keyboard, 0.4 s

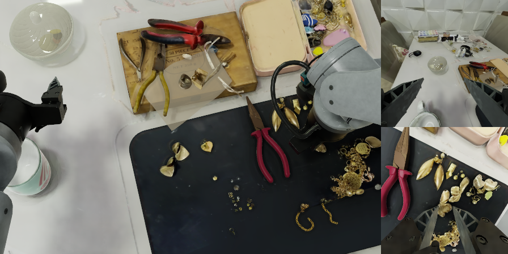R 226 816 295, 10 99 8, 80 -12 58, 27. L -239 660 317, -1 59 80, 100 -2 3, 83. Camera 832, 0 93 36, 100 0 0

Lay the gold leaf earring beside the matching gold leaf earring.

R> r29 w1 z29
